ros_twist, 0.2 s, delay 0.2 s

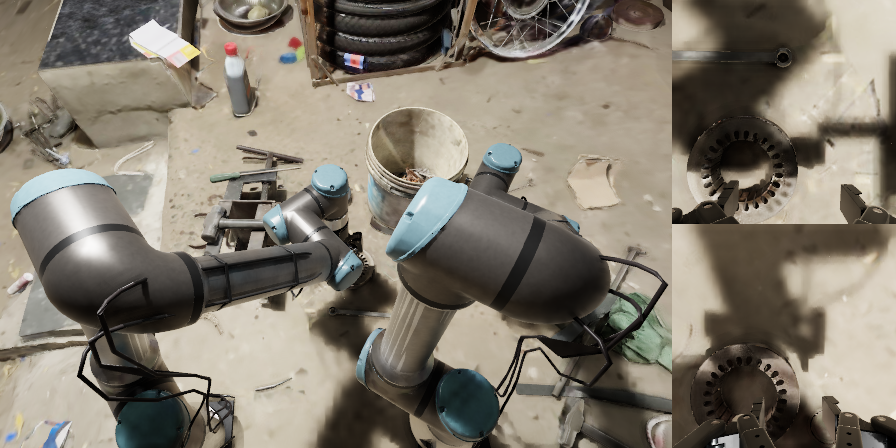R 443 -427 64, 0 0 -100, -77 64 0, 55. L 410 -62 64, 0 0 -100, 17 99 0, 88. Camera -120 -47 1004, 56 -2 -83, -7 -100 -2

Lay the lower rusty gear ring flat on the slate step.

right_twist: {linear: {x: 0.000, y: 0.000, z: 0.000}, angular: {x: 0.00, y: 0.00, z: 0.00}}
right_gripper: {position: 0.054}
left_twist: {linear: {x: -0.004, y: -0.004, z: -0.034}, angular: {x: 0.00, y: 0.00, z: 0.00}}
left_gripper: {position: 0.055}
